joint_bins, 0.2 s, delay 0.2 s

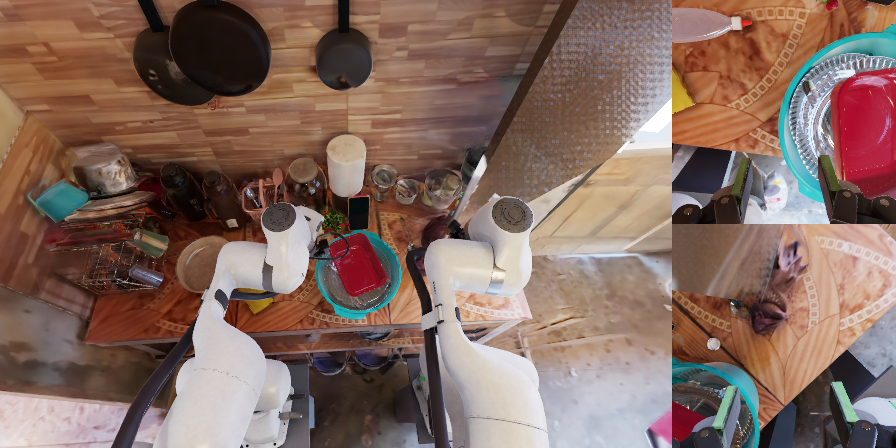R joints -18 -66 11 -160 8 111 34, 295 -314 361, 27 -10 -96, -70 -70 -12, 74. L joints -6 -46 -21 -158 -19 122 -25, 316 109 290, 15 -8 -99, 24 -97 11, 57. Camera -91 28 1210, 49 0 -87, -5 -100 -2

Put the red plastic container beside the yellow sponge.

124 132 131 131 130 125 137 176 127 134 124 130 124 130 122 150
